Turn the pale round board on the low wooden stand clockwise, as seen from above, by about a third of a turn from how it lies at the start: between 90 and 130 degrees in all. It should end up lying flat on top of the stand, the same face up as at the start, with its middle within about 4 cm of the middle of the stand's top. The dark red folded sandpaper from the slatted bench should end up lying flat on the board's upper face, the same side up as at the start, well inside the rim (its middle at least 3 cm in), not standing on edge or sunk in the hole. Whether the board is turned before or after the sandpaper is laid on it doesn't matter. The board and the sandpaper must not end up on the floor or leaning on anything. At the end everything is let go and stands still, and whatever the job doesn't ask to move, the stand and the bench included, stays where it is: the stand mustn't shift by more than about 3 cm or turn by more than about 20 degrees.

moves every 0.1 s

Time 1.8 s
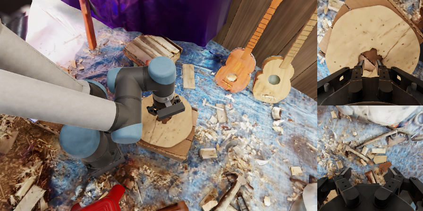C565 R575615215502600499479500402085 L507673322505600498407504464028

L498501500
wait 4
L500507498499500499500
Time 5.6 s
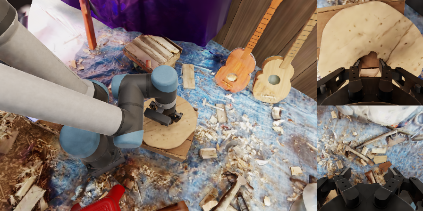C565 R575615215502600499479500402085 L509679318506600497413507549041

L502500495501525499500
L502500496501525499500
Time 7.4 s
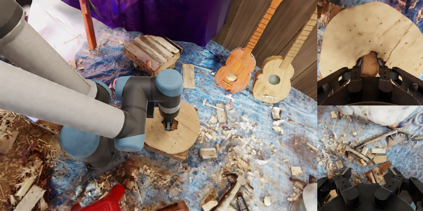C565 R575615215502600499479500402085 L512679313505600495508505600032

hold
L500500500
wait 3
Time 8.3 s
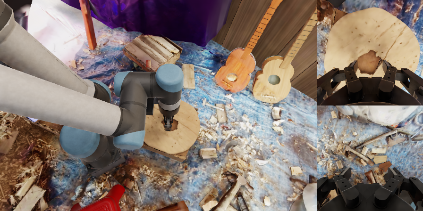C565 R575615215502600499479500402085 L511672315503600496507504600064

L492461533505499504512
L489466542504499503500
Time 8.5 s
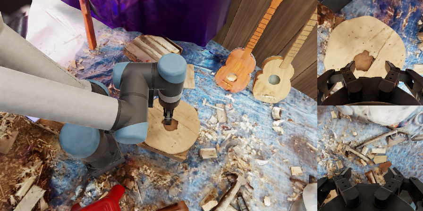C565 R575615215502600499479500402085 L510665321501600499507501600070

L485479556
L483489563501498500500
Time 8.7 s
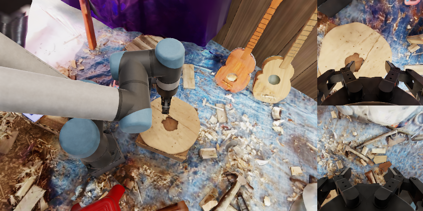C565 R575615215502600499479500402085 L507661331500600500506500600070

L480497569500498500500
L480497569500497500500
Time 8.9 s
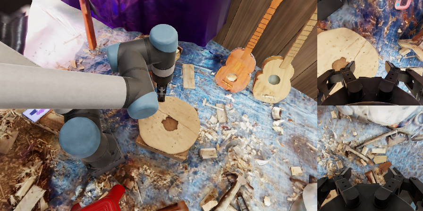C565 R575615215502600499479500402085 L503661343500600500504500600070

L481497569
L481497569500498500500
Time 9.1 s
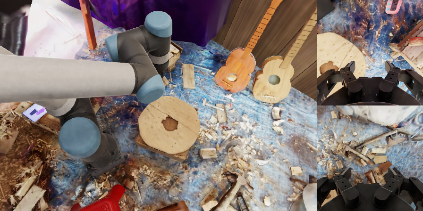C565 R575615215502600499479500402085 L500660356500600500503500600070

L481498569500498500500
L481499569
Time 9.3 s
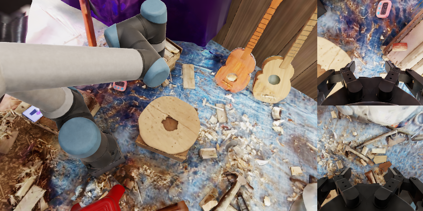C565 R575615215502600499479500402085 L496660368500600500502500600070

L483504562
L485507555
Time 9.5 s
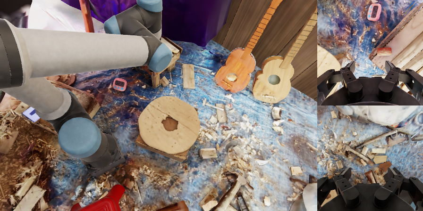C565 R575615215502600499479500402085 L493661379500600500502500600070

L489508538
L493506527
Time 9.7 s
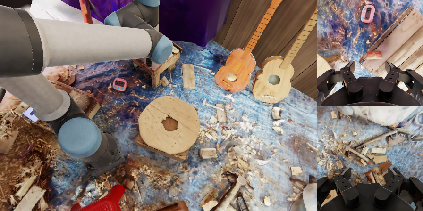C565 R575615215502600499479500402085 L491662386500600500502500600070

L497503512
L499501506
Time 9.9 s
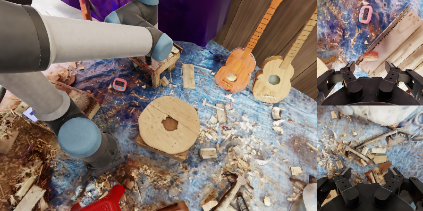C565 R575615215502600499479500402085 L491663388500600500502500600070

hold
hold
L496509502500498500500
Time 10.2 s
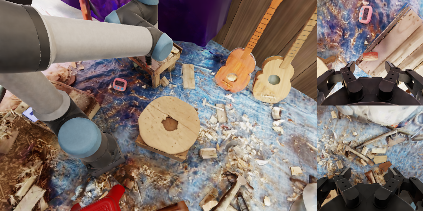C565 R575615215502600499479500402085 L491663388500600500501500600070

L492518502500496500500
L492521501500496500500
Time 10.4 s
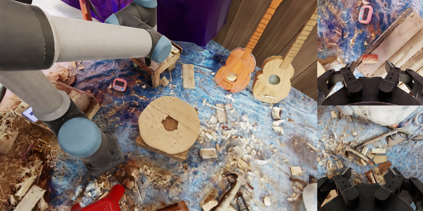C565 R575615215502600499479500402085 L489666389500600500499500600070

L495517500
L497514500
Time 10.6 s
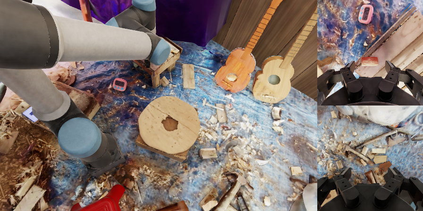C565 R575615215502600499479500402085 L489669389500600500498500600070

L497513500
L498508499
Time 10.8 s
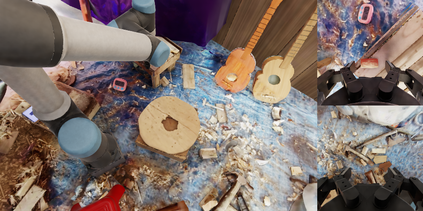C565 R575615215502600499479500402085 L489671389500600500498500600070

L499504499
L499501499500500500460
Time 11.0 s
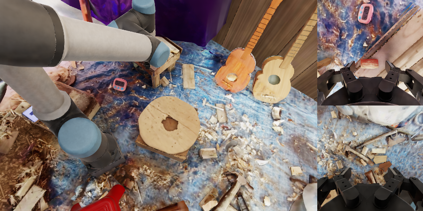C565 R575615215502600499479500402085 L489671389500600500498500600070

L499501499500500500460
L499501499500500500460
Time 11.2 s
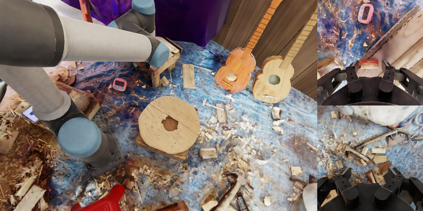C565 R575615215502600499479500402085 L488671389500600500498500600047

L500501499500500500471
L499500499500500500485
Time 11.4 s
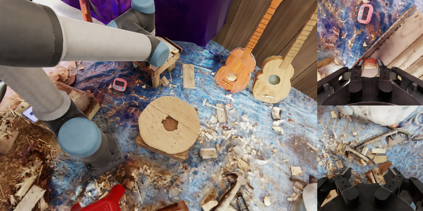C565 R575615215502600499479500402085 L488670389500600501498499600028

L499500500499500500495
hold
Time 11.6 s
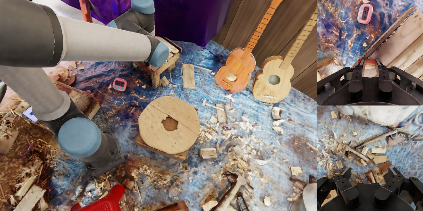C565 R575615215502600499479500402085 L488670389500600501498499600025

L500500500500500500500
L500500500
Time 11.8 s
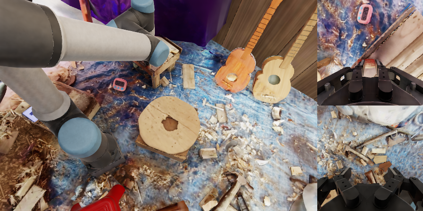C565 R575615215502600499479500402085 L488670389501600501498499600025

hold
hold
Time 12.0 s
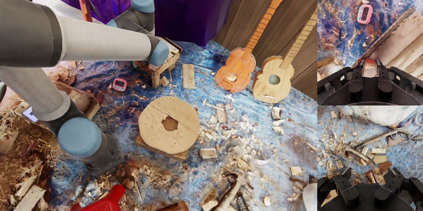C565 R575615215502600499479500402085 L488670390500600501498499600025

hold
hold
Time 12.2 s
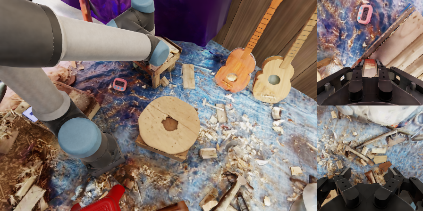C565 R575615215502600499479500402085 L488670390500600501498499600025

L501500497500502500540
L502500494499504500540
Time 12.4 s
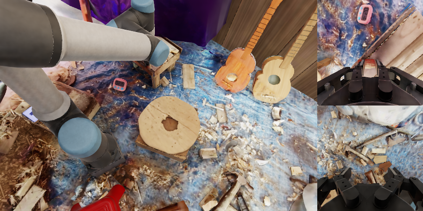C565 R575615215502600499479500402085 L488670389500600501499499600032

L502500493499503500540
L502500494499502500532
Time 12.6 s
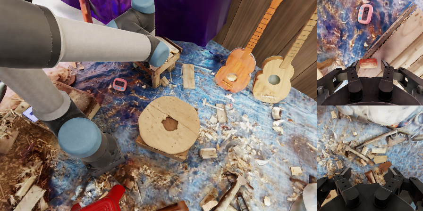C565 R575615215502600499479500402085 L488670388500600500501500600057

L501503496500500500519
L501505498500500500506
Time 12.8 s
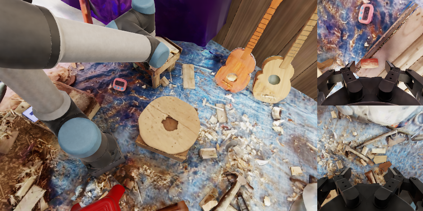C565 R575615215502600499479500402085 L489671387500600500501500600070

L501506499
L501505499
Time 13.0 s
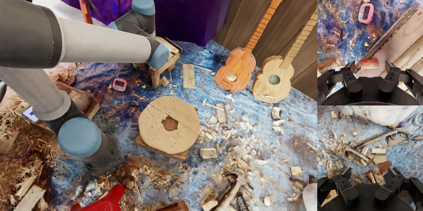C565 R575615215502600499479500402085 L489672387500600500500500600070

L500503499
hold
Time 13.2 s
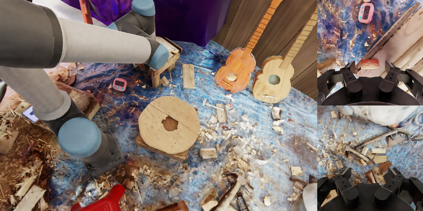C565 R575615215502600499479500402085 L489672387500600500500500600070

L500501500500500500460
L500501500500500500460
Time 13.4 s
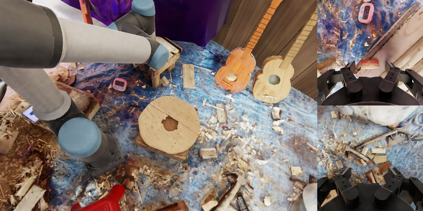C565 R575615215502600499479500402085 L489672387501600500500500600061

L500501500500500501460
L500501500500500501471
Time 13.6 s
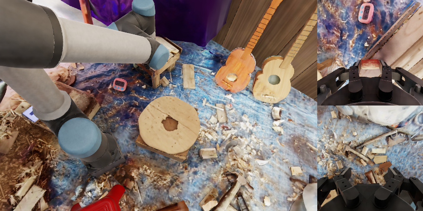C565 R575615215502600499479500402085 L489672387500600500500500600042

L500499499500500500483
L501499500500501500483
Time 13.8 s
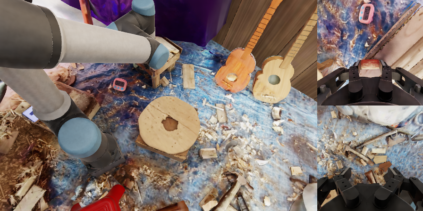C565 R575615215502600499479500402085 L488672387500600500500500600042

L501500500500500500483
hold
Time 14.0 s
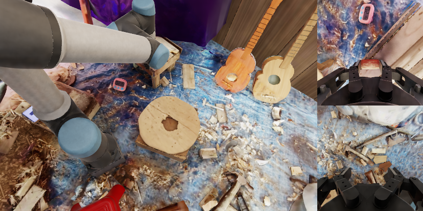C565 R575615215502600499479500402085 L488672387500600500501500600042

hold
hold
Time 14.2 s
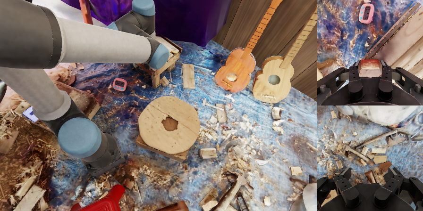C565 R575615215502600499479500402085 L489672387500600500500500600042

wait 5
L500488500
L500475500
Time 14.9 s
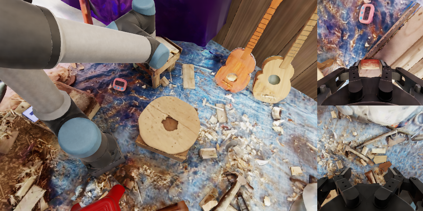C565 R575615215502600499479500402085 L489670387500600500500500600042

L503468492
L506469483
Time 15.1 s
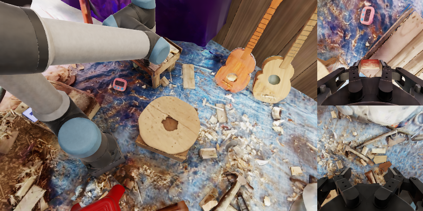C565 R575615215502600499479500402085 L489664385500600500500500600042

L512481464499500499490
L516490451499500498490
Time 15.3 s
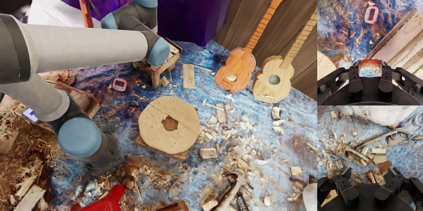C565 R575615215502600499479500402085 L491660379501600499501501600042

L520499437498500497490
L521499432498500497490
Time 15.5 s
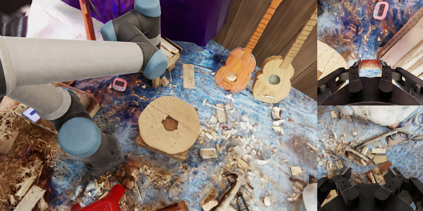C565 R575615215502600499479500402085 L495660367503600498501502600042

L522500429498500497490
L522501430498500497490
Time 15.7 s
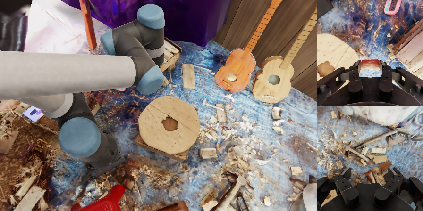C565 R575615215502600499479500402085 L499660355504600497501503600042

L519509439498500498490
L516516448498500498490
